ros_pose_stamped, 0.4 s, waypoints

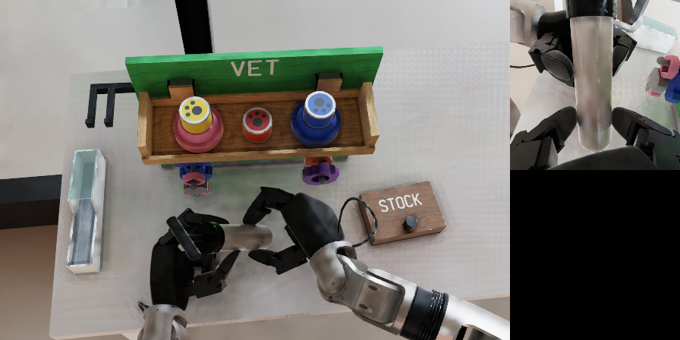R 288 34 71, 4 81 -58, 98 8 18, 34, tips -12 62 129, -13 104 126, -47 42 59. L 276 70 106, 26 -92 29, 96 29 5, 32, tips 7 64 125, 9 104 132, 45 42 55. Camera 51 56 776, 43 -4 -90, -10 -100 0
right_pose: {position: {x: 0.2880, y: 0.0344, z: 0.0711}, orientation: {x: -0.570, y: -0.682, z: -0.364, w: 0.279}}
right_gripper: {position: 0.0335}
right_thumb: {thumb_x: -0.0122, thumb_y: 0.0621, thumb_z: 0.1287}
right_index: {index_x: -0.0133, index_y: 0.1039, index_z: 0.1264}
right_middle: {middle_x: -0.0475, middle_y: 0.0421, middle_z: 0.0591}
left_pose: {position: {x: 0.2760, y: 0.0701, z: 0.1057}, orientation: {x: 0.370, y: 0.466, z: -0.470, w: 0.652}}
left_gripper: {position: 0.0322}
left_thumb: {thumb_x: 0.0074, thumb_y: 0.0637, thumb_z: 0.1248}
left_index: {index_x: 0.0085, index_y: 0.1039, index_z: 0.1318}
left_middle: {middle_x: 0.0451, middle_y: 0.0418, middle_z: 0.0555}

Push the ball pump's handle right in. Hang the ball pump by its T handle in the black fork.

right_pose: {position: {x: 0.2868, y: 0.0349, z: 0.0704}, orientation: {x: -0.567, y: -0.682, z: -0.368, w: 0.280}}
right_gripper: {position: 0.0582}
right_thumb: {thumb_x: -0.0134, thumb_y: 0.0548, thumb_z: 0.1296}
right_index: {index_x: -0.0149, index_y: 0.1096, index_z: 0.1272}
left_pose: {position: {x: 0.2768, y: 0.0692, z: 0.1061}, orientation: {x: 0.366, y: 0.466, z: -0.470, w: 0.654}}
left_gripper: {position: 0.0142}
